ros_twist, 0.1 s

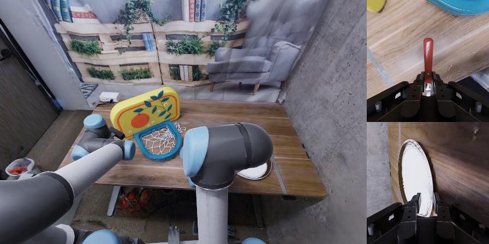R 453 -238 43, 21 -79 -57, -14 55 -82, 24. L 404 367 107, 0 0 -100, -49 -87 0, 13. Camera -54 -15 907, 68 3 -73, 5 -100 0

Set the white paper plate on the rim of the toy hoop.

right_twist: {linear: {x: 0.002, y: -0.007, z: -0.015}, angular: {x: 0.00, y: 0.00, z: 0.00}}
right_gripper: {position: 0.024}
left_twist: {linear: {x: 0.000, y: 0.000, z: 0.000}, angular: {x: 0.00, y: 0.00, z: 0.00}}
left_gripper: {position: 0.000}
